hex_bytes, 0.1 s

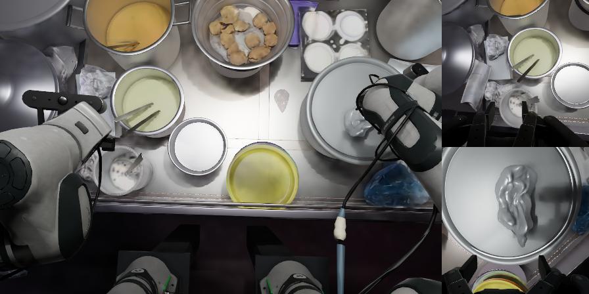R 420 784 181, -4 100 -1, 64 2 -77, 89. L -305 603 100, -20 94 27, 97 22 -4, 44. Camera 1113, -1 99 13, 100 1 0

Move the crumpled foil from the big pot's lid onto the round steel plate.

81380281B7F47EA8230007EF7FF7BC7CA8377E680A
